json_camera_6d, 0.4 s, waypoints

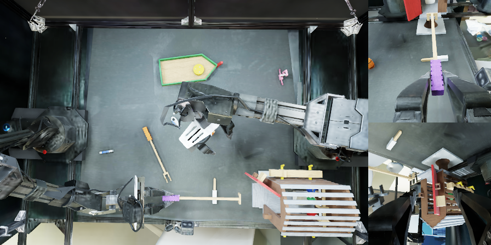R 101 59 644, 43 52 74, 74 -67 3, 52. L -44 237 729, 97 3 26, -1 100 -7, 16. Camera 870, -2 -7 -100
{"right": {"position": [0.101, 0.059, 0.644], "rotation": [-0.512, -0.539, 0.669, 0.745, -0.667, 0.033], "gripper": 0.052}, "left": {"position": [-0.044, 0.237, 0.729], "rotation": [0.258, -0.065, -0.964, -0.012, 0.997, -0.070], "gripper": 0.016}}

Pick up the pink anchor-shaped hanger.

{"right": {"position": [0.101, 0.060, 0.644], "rotation": [-0.512, -0.538, 0.669, 0.744, -0.667, 0.033], "gripper": 0.052}, "left": {"position": [-0.157, 0.264, 0.798], "rotation": [0.241, -0.050, -0.969, -0.019, 0.998, -0.056], "gripper": 0.000}}
